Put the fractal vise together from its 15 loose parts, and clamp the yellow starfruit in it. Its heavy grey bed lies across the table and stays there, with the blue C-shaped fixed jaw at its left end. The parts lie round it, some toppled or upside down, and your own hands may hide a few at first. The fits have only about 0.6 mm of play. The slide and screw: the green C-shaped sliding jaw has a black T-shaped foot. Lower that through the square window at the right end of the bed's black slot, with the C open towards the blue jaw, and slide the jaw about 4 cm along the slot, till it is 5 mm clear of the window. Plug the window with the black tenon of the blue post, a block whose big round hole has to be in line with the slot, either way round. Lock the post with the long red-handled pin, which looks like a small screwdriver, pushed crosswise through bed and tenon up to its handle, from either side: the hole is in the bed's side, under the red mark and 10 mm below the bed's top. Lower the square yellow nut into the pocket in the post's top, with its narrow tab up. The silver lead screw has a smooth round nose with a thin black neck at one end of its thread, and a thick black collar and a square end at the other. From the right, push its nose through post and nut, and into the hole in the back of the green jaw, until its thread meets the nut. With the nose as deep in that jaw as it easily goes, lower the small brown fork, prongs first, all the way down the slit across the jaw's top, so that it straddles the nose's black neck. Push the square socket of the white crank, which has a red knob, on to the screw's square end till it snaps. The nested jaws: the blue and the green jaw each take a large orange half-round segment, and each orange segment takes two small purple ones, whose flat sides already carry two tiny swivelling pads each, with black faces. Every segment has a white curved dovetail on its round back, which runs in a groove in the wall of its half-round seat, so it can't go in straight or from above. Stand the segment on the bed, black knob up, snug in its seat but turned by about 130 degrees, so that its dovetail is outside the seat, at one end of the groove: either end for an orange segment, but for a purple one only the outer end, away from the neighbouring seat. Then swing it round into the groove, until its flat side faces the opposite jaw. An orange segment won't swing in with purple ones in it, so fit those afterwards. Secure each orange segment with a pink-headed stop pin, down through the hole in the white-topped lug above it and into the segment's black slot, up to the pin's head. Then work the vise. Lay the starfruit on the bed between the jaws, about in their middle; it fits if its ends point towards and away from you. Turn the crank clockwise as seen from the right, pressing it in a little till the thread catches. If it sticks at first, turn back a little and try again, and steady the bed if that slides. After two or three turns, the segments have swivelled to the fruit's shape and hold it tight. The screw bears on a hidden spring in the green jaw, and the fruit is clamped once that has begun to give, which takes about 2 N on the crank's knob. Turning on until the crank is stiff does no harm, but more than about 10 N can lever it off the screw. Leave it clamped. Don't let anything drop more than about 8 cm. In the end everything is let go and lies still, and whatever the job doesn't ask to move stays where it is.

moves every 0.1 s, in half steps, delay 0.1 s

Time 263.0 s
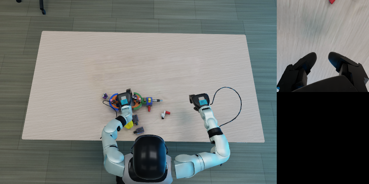C572 R584761322499600502457498590024e596717258 L492789341523588541495459591000e471741280

L513494516
L514494515
L514494515
L514494517
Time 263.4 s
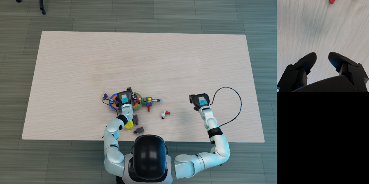C572 R584761322499600502457498590024e596717258 L493789343523588541495459591000e475741281

L517494517
L515494516
L518494516
L518494516
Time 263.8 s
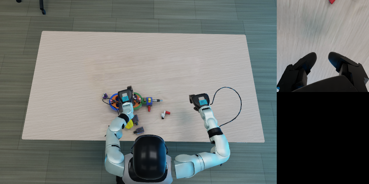C572 R584761322499600502457498590024e596717258 L493789346523588541494459591000e479741281

L515494516
L518494513
L512494508
L513492506
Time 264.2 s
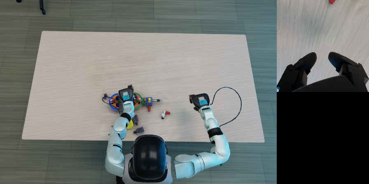C572 R584761322499600502457498590024e596717258 L494789347522588541494459591000e483740282

L517492504503506497500
L515492505
L517492504
L516492503
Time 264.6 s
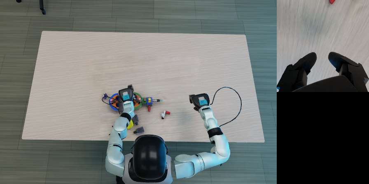C572 R584761322499600502457498590024e596717258 L494789347523588541494459591000e483740282

L512492505
L513492503
L507492504
L510492504
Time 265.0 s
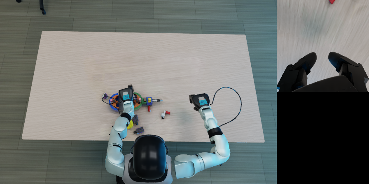C572 R584761322499600502457498590024e596717258 L494789347523588541495459591000e483740282

L507494504
L502496504
L496498505500500500500
L489500504
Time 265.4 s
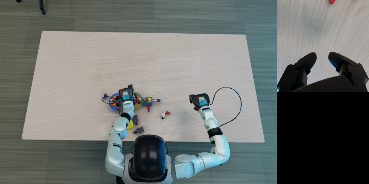C572 R584761322499600502457498590024e596717258 L494789348523588541495459591000e482740282

L485490503
L489480501
L489466498
L494462492496496502500
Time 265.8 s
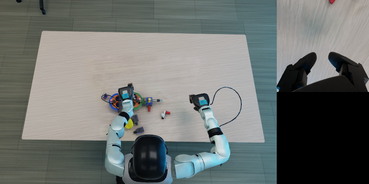C572 R584761322499600502457498590024e596717258 L494785349525587542497457590000e479739283

L494468492496496502500
L485480493496492502500
L481494494496492502500
L479500497496490502500
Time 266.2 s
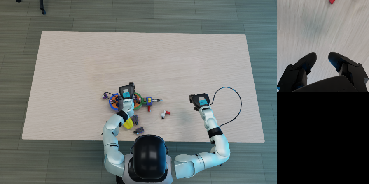C572 R584761322499600502457498590024e596717258 L496779348526587542499457590000e473736284

L477504499496490502500
L474506499496490502500
L474508499496492502500
L476506498496492502500
